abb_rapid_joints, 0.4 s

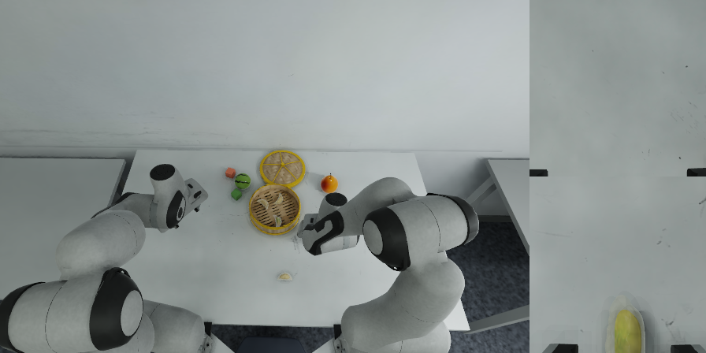R joints -5 13 20 -157 1 162 -111, 342 -189 50, -15 5 -99, 19 98 2, 51. L joints -11 -20 13 -159 7 139 -4, 372 313 212, 0 0 -100, 72 -69 0, 78. Camera -115 1 1185, 56 3 -83, 2 -100 -2
T_ROB_R: MoveAbsJ [-5.0,12.7,20.1,-157.3,1.4,161.6,-110.7], vmax, fine, tool0;
T_ROB_R: g_MoveTo 51.1;
T_ROB_L: MoveAbsJ [-10.7,-20.1,13.3,-159.1,6.7,139.4,-4.3], vmax, fine, tool0;
T_ROB_L: g_MoveTo 78.0;

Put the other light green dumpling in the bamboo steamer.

T_ROB_R: MoveAbsJ [-0.4,18.1,15.5,-155.7,-3.9,165.2,-105.8], vmax, fine, tool0;
T_ROB_R: g_MoveTo 52.2;
